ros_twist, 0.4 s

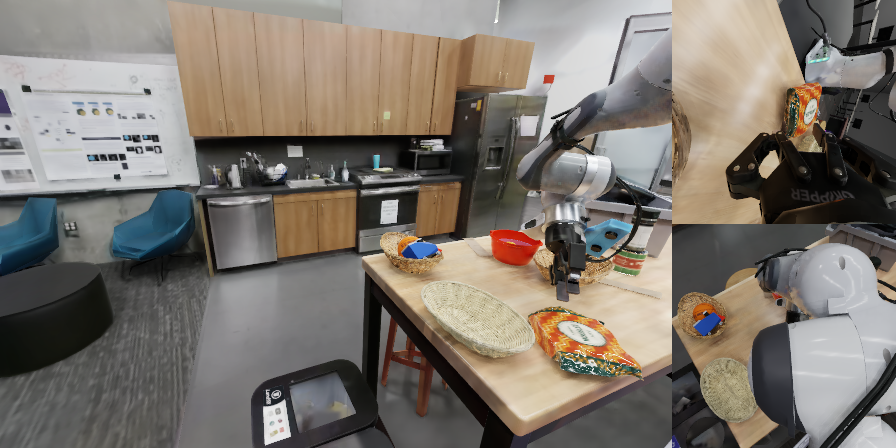R 292 -186 69, -47 59 -66, -41 51 76, 52. Camera 63 500 414, 85 -42 -33, -45 -89 -1

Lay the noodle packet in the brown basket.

twist: {linear: {x: -0.022, y: 0.027, z: -0.067}, angular: {x: 0.00, y: 0.00, z: 0.02}}
gripper: {position: 0.052}
